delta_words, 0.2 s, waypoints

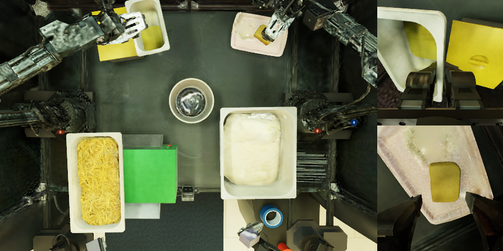R 303 790 321, -9 100 4, 58 2 81, 62. L -171 682 269, 18 92 36, -94 27 -22, 5. Camera 871, 0 100 -5, 100 0 0

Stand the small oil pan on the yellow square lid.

R right 0 open 1 L left 39 down 1 away 3 tipnear 1 cw 1 tipleft 1 close 5
